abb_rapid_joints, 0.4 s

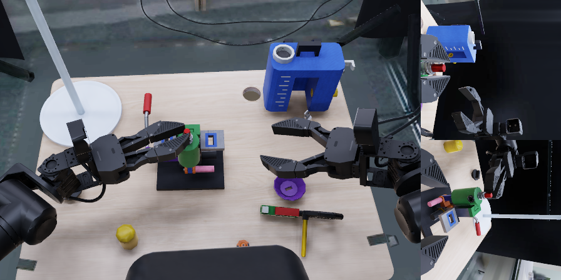R joints 3 -38 -7 -123 -27 34 56, 458 -141 186, 39 85 -34, 91 -42 0, 73. L joints -35 53 -57 -96 55 -14 -33, 482 34 200, 35 -94 0, -94 -35 0, 21. Camera 19 0 906, 54 -3 -84, -5 -100 0
T_ROB_R: MoveAbsJ [3.2,-38.0,-6.8,-122.5,-27.4,34.0,56.1], vmax, fine, tool0;
T_ROB_R: g_MoveTo 72.8;
T_ROB_L: MoveAbsJ [-35.2,53.0,-56.7,-96.0,55.4,-14.3,-32.6], vmax, fine, tool0;
T_ROB_L: g_MoveTo 20.8;

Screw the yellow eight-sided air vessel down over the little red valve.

T_ROB_R: g_MoveTo 74.4;
T_ROB_L: MoveAbsJ [-25.7,68.4,-56.4,-116.6,55.3,-15.9,-11.8], vmax, fine, tool0;
T_ROB_L: g_MoveTo 60.3;
